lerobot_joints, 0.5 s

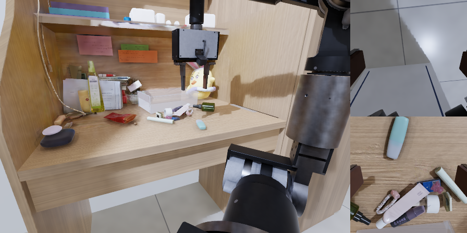R joints 92 87 -90 -74 -3 -108 37, 309 -560 143, 0 0 -100, 62 79 0, 74. L joints -5 101 -61 -111 -132 142 -12, 328 266 -100, 0 6 -100, -71 70 4, 74. Torso joints 68. Base. Head -62 17. Camera 92 -40 215, 47 -83 -31, -87 -49 -1
{"right_j1.pos": 92.0, "right_j2.pos": 87.2, "right_j3.pos": -90.2, "right_j4.pos": -73.7, "right_j5.pos": -2.9, "right_j6.pos": -108.1, "right_j7.pos": 37.1, "right_grip.pos": 100, "left_j1.pos": -5.3, "left_j2.pos": 100.9, "left_j3.pos": -60.7, "left_j4.pos": -111.2, "left_j5.pos": -132.1, "left_j6.pos": 142.3, "left_j7.pos": -11.8, "left_grip.pos": 100, "t1.pos": 68.0, "forward.pos": 0.0, "left.pos": 0.0, "turn_left.pos": 0.0, "pan.pos": -61.8, "tilt.pos": 17.1}

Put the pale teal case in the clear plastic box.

{"right_j1.pos": 96.5, "right_j2.pos": 88.0, "right_j3.pos": -92.8, "right_j4.pos": -89.7, "right_j5.pos": -2.5, "right_j6.pos": -96.7, "right_j7.pos": 52.2, "right_grip.pos": 100, "left_j1.pos": -5.3, "left_j2.pos": 100.9, "left_j3.pos": -60.7, "left_j4.pos": -111.2, "left_j5.pos": -132.1, "left_j6.pos": 142.3, "left_j7.pos": -11.8, "left_grip.pos": 100, "t1.pos": 68.0, "forward.pos": 0.0, "left.pos": 0.0, "turn_left.pos": 0.0, "pan.pos": -61.8, "tilt.pos": 17.1}
